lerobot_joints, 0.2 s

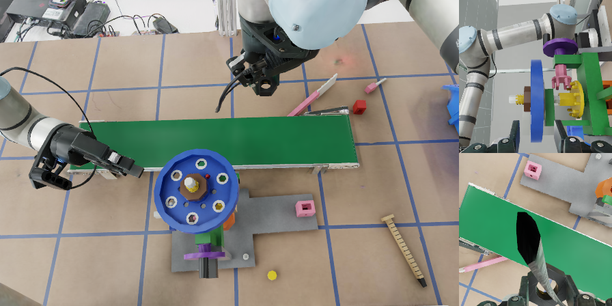R joints 108 -75 73 -87 -94 -186, 530 -78 339, -2 -7 -100, -41 91 -5, 38. L joints -68 -112 -101 -153 46 -82, 384 181 296, -41 -91 8, 1 -10 -100, 38. Camera 179 -22 807, 41 3 -91, -2 -100 -5
{"right_j1.pos": 108.2, "right_j2.pos": -74.9, "right_j3.pos": 73.1, "right_j4.pos": -86.5, "right_j5.pos": -93.5, "right_j6.pos": -186.3, "right_grip.pos": 43, "left_j1.pos": -68.4, "left_j2.pos": -111.8, "left_j3.pos": -101.2, "left_j4.pos": -152.9, "left_j5.pos": 46.2, "left_j6.pos": -82.1, "left_grip.pos": 44}

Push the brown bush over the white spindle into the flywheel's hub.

{"right_j1.pos": 118.2, "right_j2.pos": -78.6, "right_j3.pos": 71.7, "right_j4.pos": -80.8, "right_j5.pos": -94.3, "right_j6.pos": -198.7, "right_grip.pos": 0, "left_j1.pos": -68.3, "left_j2.pos": -112.3, "left_j3.pos": -101.6, "left_j4.pos": -153.4, "left_j5.pos": 45.3, "left_j6.pos": -81.2, "left_grip.pos": 43}
